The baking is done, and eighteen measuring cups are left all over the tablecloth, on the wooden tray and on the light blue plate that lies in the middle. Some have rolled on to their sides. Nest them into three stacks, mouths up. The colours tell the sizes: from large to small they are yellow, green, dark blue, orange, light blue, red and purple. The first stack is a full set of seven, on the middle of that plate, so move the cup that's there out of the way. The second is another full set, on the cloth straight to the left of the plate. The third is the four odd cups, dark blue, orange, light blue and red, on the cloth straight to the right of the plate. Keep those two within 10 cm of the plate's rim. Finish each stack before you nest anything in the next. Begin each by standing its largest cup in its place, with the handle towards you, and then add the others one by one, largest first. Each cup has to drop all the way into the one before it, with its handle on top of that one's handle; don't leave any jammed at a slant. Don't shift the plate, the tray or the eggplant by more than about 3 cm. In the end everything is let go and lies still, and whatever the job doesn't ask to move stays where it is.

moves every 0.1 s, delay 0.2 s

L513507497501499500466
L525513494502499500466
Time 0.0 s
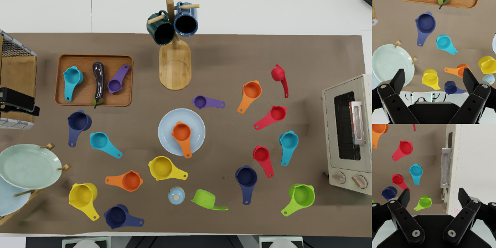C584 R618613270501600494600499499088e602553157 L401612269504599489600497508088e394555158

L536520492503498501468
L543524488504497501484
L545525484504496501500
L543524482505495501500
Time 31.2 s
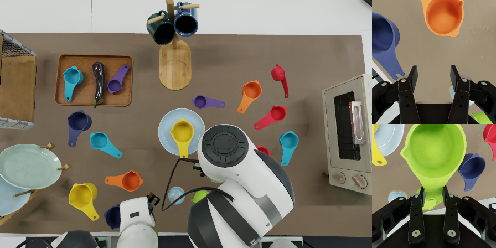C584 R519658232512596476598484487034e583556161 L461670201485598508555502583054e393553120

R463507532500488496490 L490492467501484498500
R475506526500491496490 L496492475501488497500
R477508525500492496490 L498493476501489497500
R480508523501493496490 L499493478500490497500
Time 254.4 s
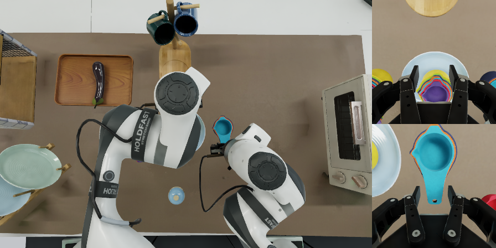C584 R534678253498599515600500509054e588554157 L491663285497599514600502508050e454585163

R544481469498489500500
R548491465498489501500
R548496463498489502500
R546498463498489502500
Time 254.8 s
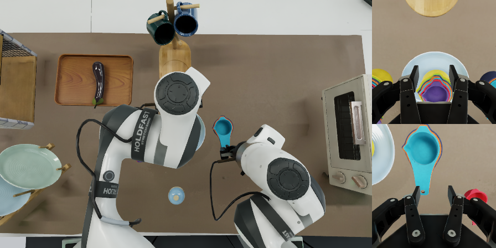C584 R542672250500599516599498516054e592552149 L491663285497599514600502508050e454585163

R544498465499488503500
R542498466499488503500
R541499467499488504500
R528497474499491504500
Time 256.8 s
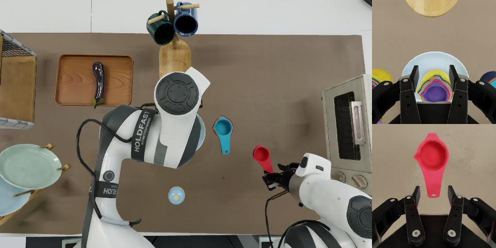C584 R576679230497599512591498542054e605551127 L491663285497599514600502508050e454585163

R502495495500497502500
R502495495500497502500
R501495494500498502500
R500496494
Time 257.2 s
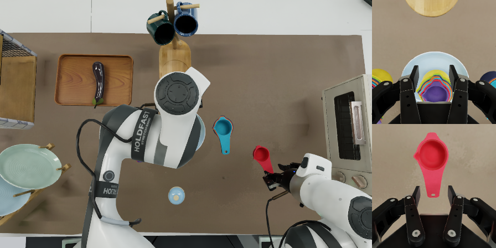C584 R576679230496599512590498543054e606551127 L491663285497599514600502508050e454585163

R499497495
R498499496
R499500498
hold
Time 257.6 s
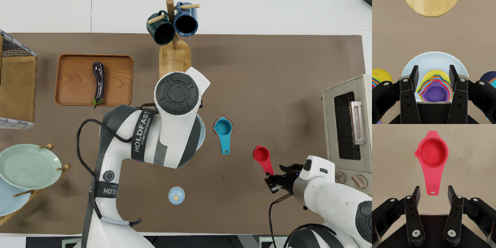C584 R577677229495599513590499544054e607552124 L491663285497599514600502508050e454585163

hold
R499501501
R499501502
R499501502
R499501502
R499501502
R499501502
R499501502
R499501502
R499501502
R499501502
R499501502
R499501502
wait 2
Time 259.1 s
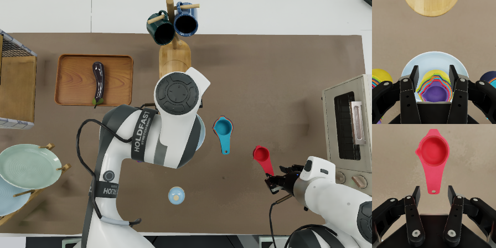C584 R577677228494599512590500544054e607552124 L491663285497599514600501508050e454585163

hold
hold
hold
hold
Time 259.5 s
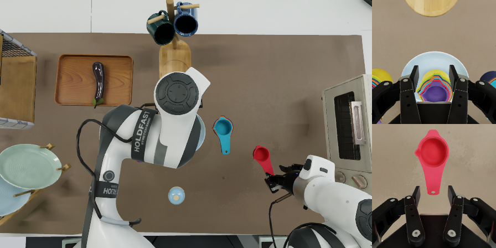C584 R577678229495599512590500544054e607552125 L491663285497599514600501508050e454585163

hold
R499508500
R498514502
R498519502
R499518502
R499518502
R499516501
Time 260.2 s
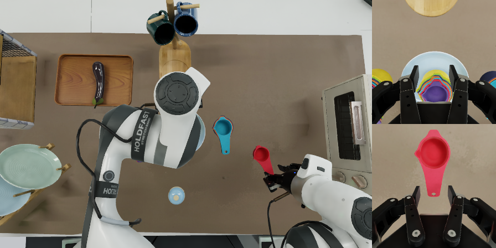C584 R576680229495599511590500544054e606551127 L491663285497599514600501508050e454585163

R499514501
R499513501
R500512501
R500512500
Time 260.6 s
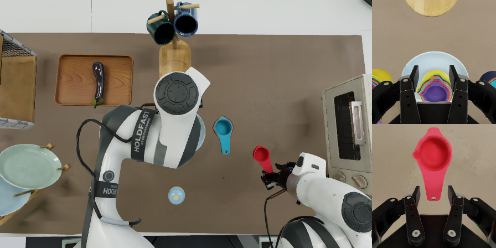C584 R576684230495599511590500544054e604551132 L491663285497599514600501508050e453585163

R500511500
R500508500
R500506499
R500503499
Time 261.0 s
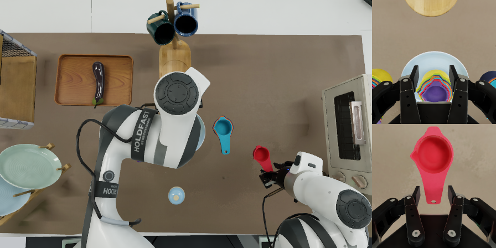C584 R576687230495599511590500544054e603550135 L491663285497599514600501508050e453585163

R500502499
hold
hold
R501502498
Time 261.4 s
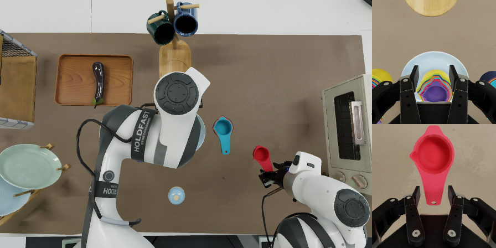C584 R576688230495599511590500544054e603550136 L491663285497599514600501508050e453585163

R501502498
R501501498
hold
hold
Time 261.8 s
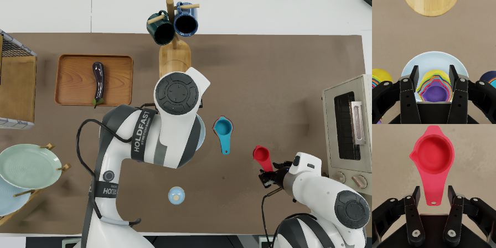C584 R576688230495599512590500544054e603550136 L491663285497599514600501508050e453585163

hold
hold
R500499500500500500460
R500498500500500500460
R500498500500500500460
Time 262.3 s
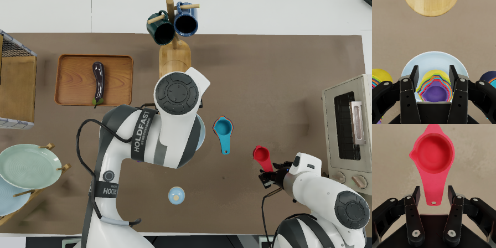C584 R576688230495599512590500544052e603550136 L491663285497599514600501508050e453585163

R500497500500500500464
R500484500500500500466
R500472500500500500465
R495459503499503500466
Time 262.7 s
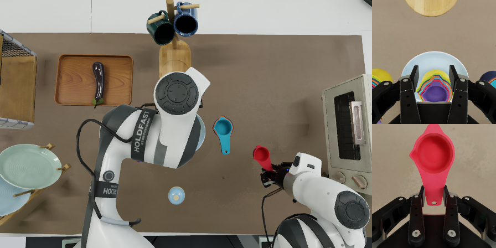C584 R576688230494599512590500544035e603551135 L491663285497599514600501508050e453585163

R490451505498506499490
R480452510497508499490
R472458513497510498490
R465469517496511497490
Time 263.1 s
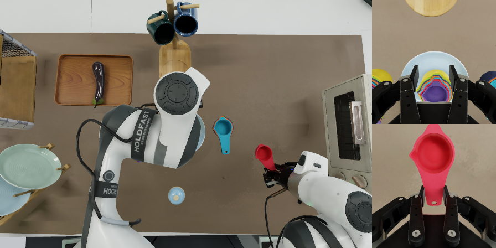C584 R575679232494599511591500542035e605551130 L491663285497599514600501508050e453585163

R462477520495511497490
R460485523494511497490
R459491526493511497490
R458496529493512497490
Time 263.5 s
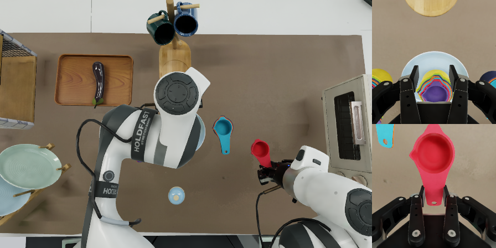C584 R565669235496599511594500535035e604551129 L491663285497599514600501508050e453585163

R457499530493512497490
R456500530493512497490
R456501529493512497490
R468501522494509497490
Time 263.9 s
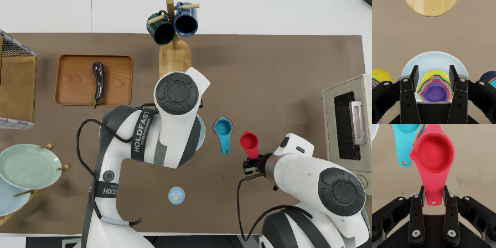C584 R553666242497600507596501527035e599550138 L491663285497599514600501508050e453585163

R471504521494509497490
R474505519495508498490
R475505517495509498490
R480504513496507498490
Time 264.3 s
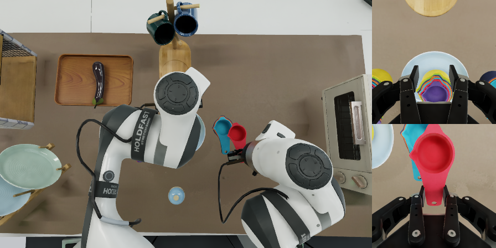C584 R542666248499600503598501519035e593552149 L491663285497599514600501508050e453585163

R484507511496507498490
R488510509496506498490
R490511507497506498490
R491511506497506498490
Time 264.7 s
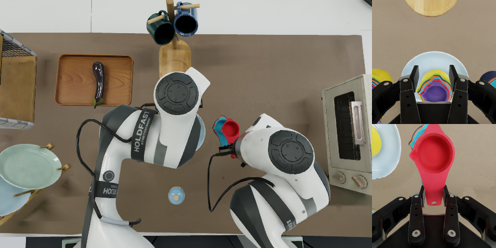C584 R538667251499600501599501515035e590553154 L491663285497599514600501508050e453585163

R491510506497506498490
R491509507497505498490
R491509507497505498490
R492509507498505498490
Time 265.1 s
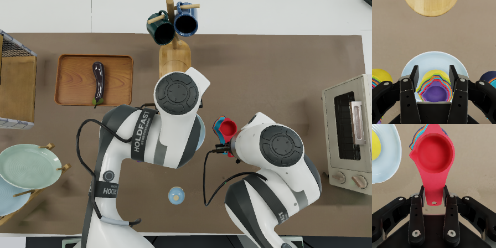C584 R536670252499600500599501513035e588554157 L491663285497599514600501508050e453585163

R493507506498505499490
R495505505498504499490
R496502505499504499490
R496501504499503499490
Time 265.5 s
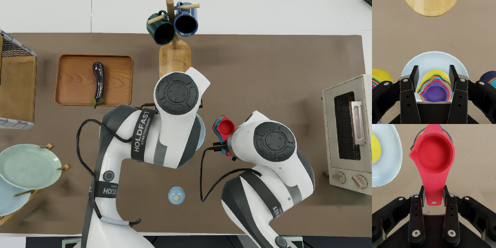C584 R535672253500600499599500511035e587554159 L491663285498599514600501508050e453585163

R497501504499503499490
R497502504499503499490
R497502503499503499490
R499502502
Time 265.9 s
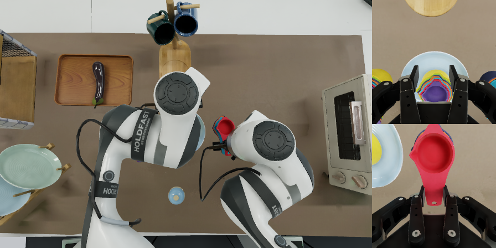C584 R534672253499600499599501511035e587554160 L491663285497599514600501508050e453585163

R501501502
R502500501
R503499501
R503499500
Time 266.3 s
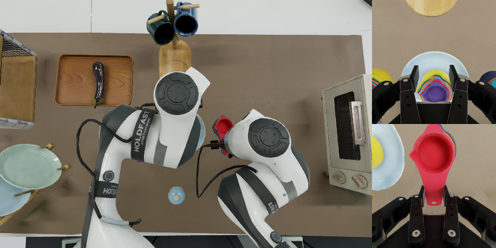C584 R533672254500600498600500508035e586555161 L491663285497599514600501508050e453585163

R503499500
R502499500
R502499499
hold
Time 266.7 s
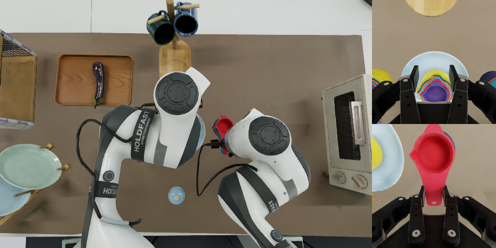C584 R533672254500600498600500508035e586555162 L491663285497599514600501508050e453585163

hold
R502499499
R502499499
R502499499
R502499499
R502499499
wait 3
R501502499
R501506499
R501509498
R500511499
R500513500
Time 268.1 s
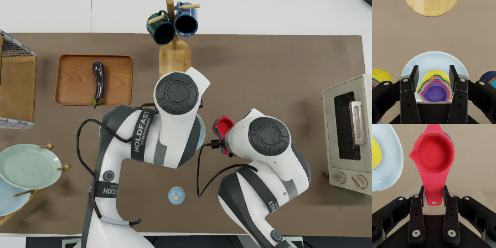C584 R534673254501600498600500508035e586555162 L491663285498599514600501508050e453585163

R499514502
R498514503
R497515505
R497516505
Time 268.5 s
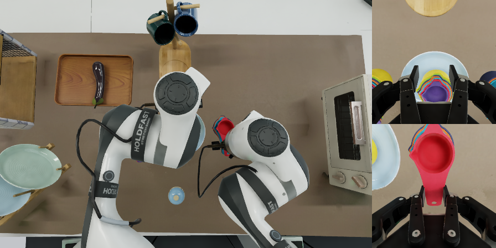C584 R535674252501600497600499509035e586555162 L491663285498599514600501508050e453585163

R496516506
R496515506
R496513506
R496511506
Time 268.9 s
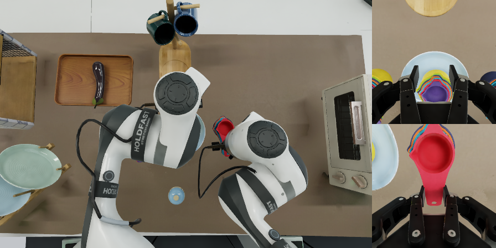C584 R535676252501600497600499509035e586555162 L491663285498599514600501508050e453585163

R496509506
R497508505
R498506504
R499503502
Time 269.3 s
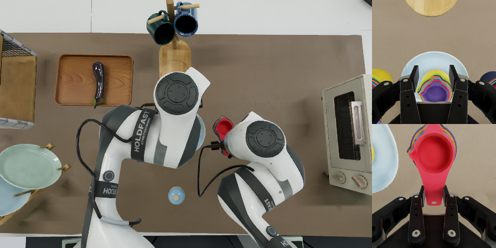C584 R534678253501600498600500509035e586556163 L491663285498599514600501508050e453585163

hold
R499498501
R499498501
R499498501
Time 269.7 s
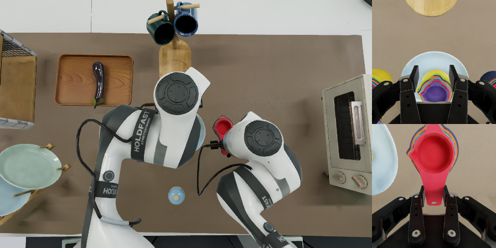C584 R534680253500600498600500508035e585556164 L491663285498599514600501508050e453585163

R499498501
R499498501
R500498501
hold
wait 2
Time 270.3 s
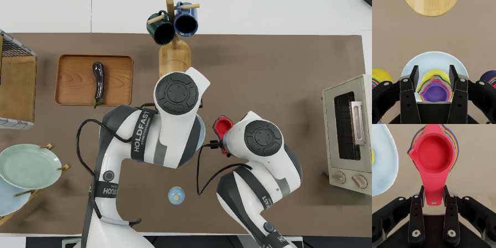C584 R534679254500600498600500508035e585556164 L491663285498599514600501508050e453585163

hold
R500499499499500499516
R500499499499500499516
R500486499499501499516
R500473498499501500510
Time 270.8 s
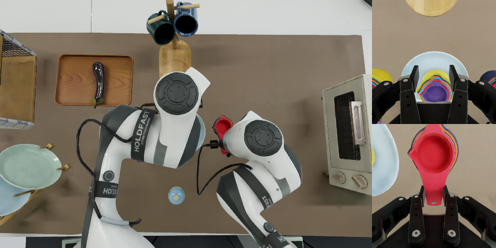C584 R534679254500600498600500508038e585556164 L491663285498599514600501508050e453585163

R504466488
R508462477
R512468463
R514474453
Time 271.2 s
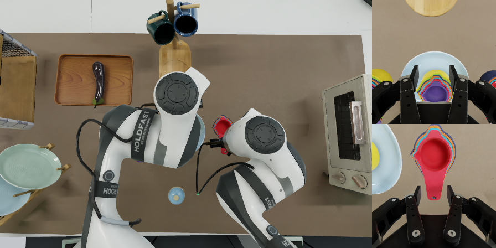C584 R534674254501600498600499508051e586555162 L491663285498599514600501508050e453585163

R516482448
R515488449
R513491454
R508494465
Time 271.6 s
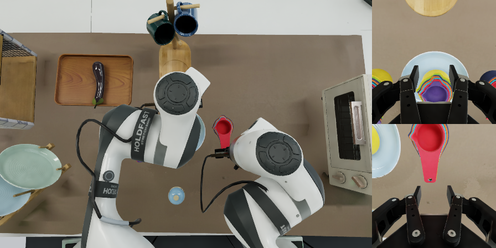C584 R537665244503600498600497508051e591552151 L491663285498599514600501508050e453585163

R506495469499501503500
R503496472499501503500
R502497473498501503500
R501497475498501503500
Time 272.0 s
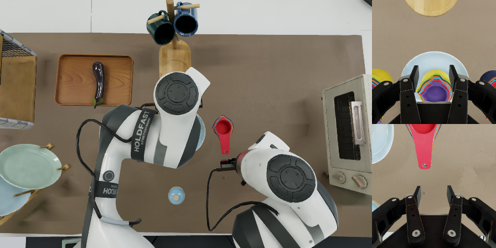C584 R540664238504600499600497509051e594551144 L491663285498599514600501508050e453585163

R501496476498501503500
R501496476498501504500
R501496476499501504500
R500496476499501504500
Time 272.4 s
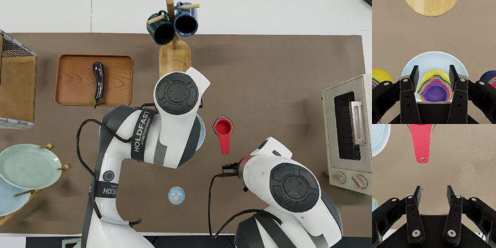C584 R542663235504600499600496509051e595551141 L491663285498599514600501508050e453585163

R499497479499501504500
R498498482499501504500
R497499484498501504500
R496499485498501504500
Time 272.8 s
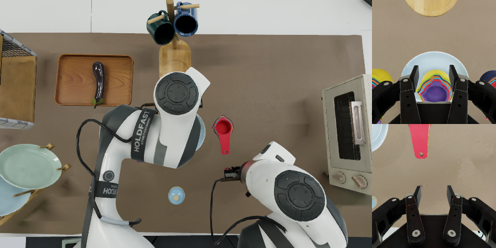C584 R542662232504600499600496508051e596550138 L491663285498599514600501508050e453585163

R496500486498501503500
R496500486498500503500
R497499488499500503500
R498498491
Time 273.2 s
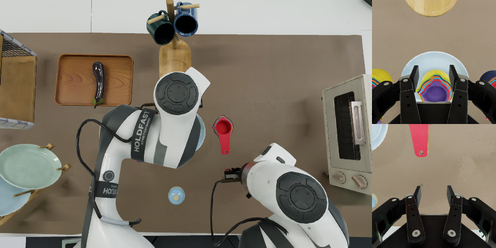C584 R542663231503600498600497507051e597550137 L491663285498599514600501508050e453585163

R500498495
hold
hold
R500501503
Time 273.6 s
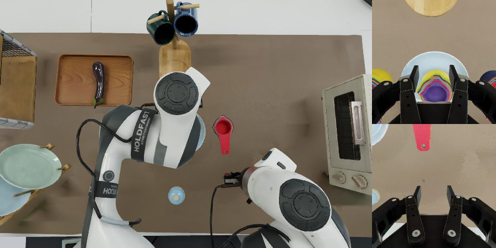C584 R541662228501600498600499507051e597550135 L491663285498599514600501508050e453585163

R499502503
R499502503
R498502503
R498502502
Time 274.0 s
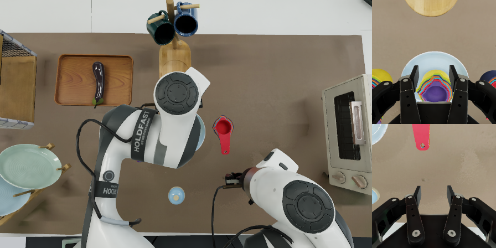C584 R542662228501600498600499507051e598550134 L491663285498599514600501508050e453585163

R498502502
R498502503
R498502503
R499502503
R499502502
R499501502
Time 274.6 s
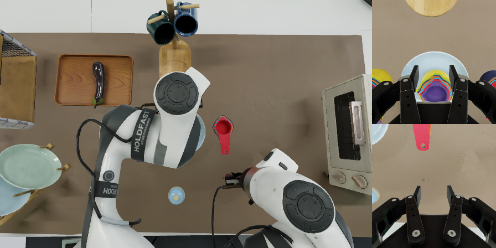C584 R542662228501600498600500508051e598550134 L491663285498599514600501508050e453585163

hold
hold
R500498501
R500498501
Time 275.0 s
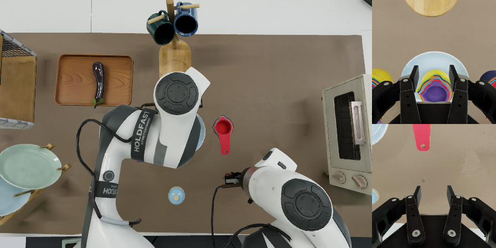C584 R542663229500600498600500508051e598550135 L491663285498599514600501508050e453585163

R500498501
hold
hold
hold
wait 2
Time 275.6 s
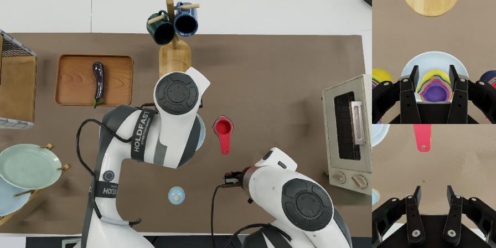C584 R541662229500600498600500508051e598550135 L491663285498599514600501508050e453585163

hold
hold
hold
hold
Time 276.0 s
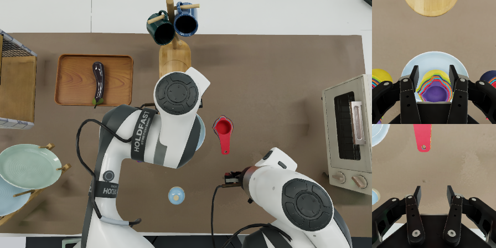C584 R541662229500600498600500508051e598550135 L491663285498599514600501508050e453585163

done
